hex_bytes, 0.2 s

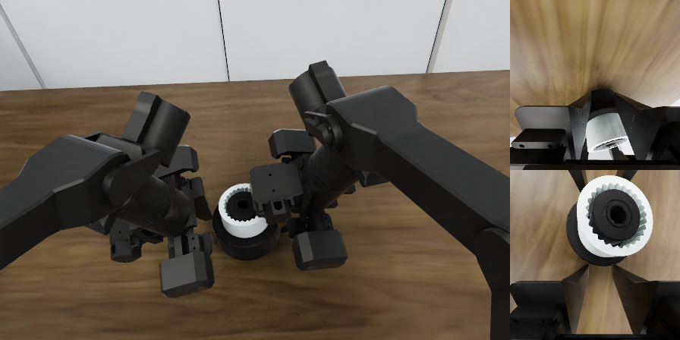R 7 497 321, -40 90 15, -16 -23 96, 34. L -101 494 303, 32 91 28, -16 -23 96, 34. Camera 534, -5 77 63, 100 7 0

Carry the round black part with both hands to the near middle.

7EE7F28288008008009A68157FE826800800800994
